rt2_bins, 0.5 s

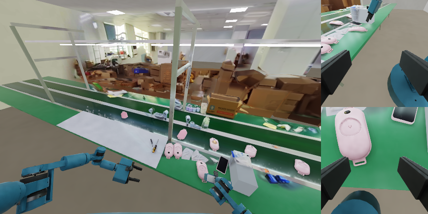R 485 -393 91, 50 -18 -85, -35 -94 -1, 68. L 474 139 169, -8 -93 -36, -100 8 0, 68. Base. Camera 53 -4 949, 87 0 -50, 0 -100 1

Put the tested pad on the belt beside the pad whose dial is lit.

0 128 128 128 128 128 128 17 128 128 128 128 128 128 16 134 128 137
